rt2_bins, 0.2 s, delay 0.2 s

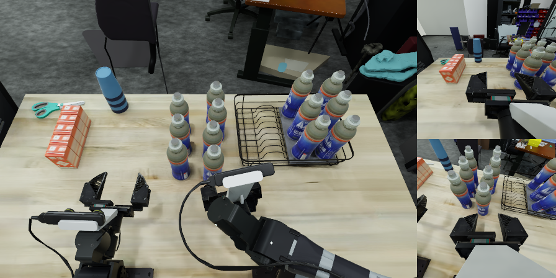R 249 -66 185, 84 14 -53, 21 -98 7, 69. L 264 237 176, 100 -3 -5, -3 -100 -1, 93. Camera -2 -5 848, 50 -2 -86, -1 -100 1

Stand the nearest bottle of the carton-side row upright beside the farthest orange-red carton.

0 127 150 133 124 142 131 68 128 128 128 128 128 128 0
